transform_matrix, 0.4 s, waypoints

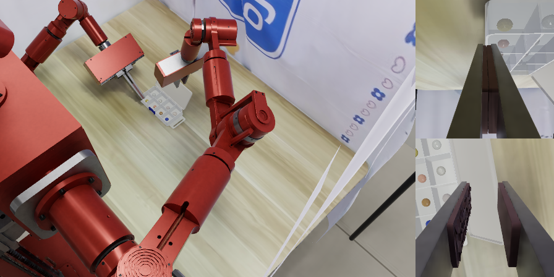R 444 66 102, 6 33 -94, 98 -17 0, 18. L 353 149 37, 1 -80 -60, 100 0 2, 0. Camera -7 -528 1024, 35 37 -86, 73 -69 0
right matrix: 0.163 0.985 0.062 0.444 0.927 -0.174 0.331 0.066 0.337 0.003 -0.942 0.102; gripper: 0.018
left matrix: 0.020 1.000 0.013 0.353 0.602 -0.002 -0.798 0.149 -0.798 0.023 -0.602 0.037; gripper: 0.000

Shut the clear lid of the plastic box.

right matrix: 0.179 0.981 0.075 0.465 0.919 -0.194 0.344 0.067 0.351 0.007 -0.936 0.104; gripper: 0.017
left matrix: 0.014 1.000 0.007 0.352 0.618 -0.003 -0.787 0.152 -0.786 0.016 -0.618 0.033
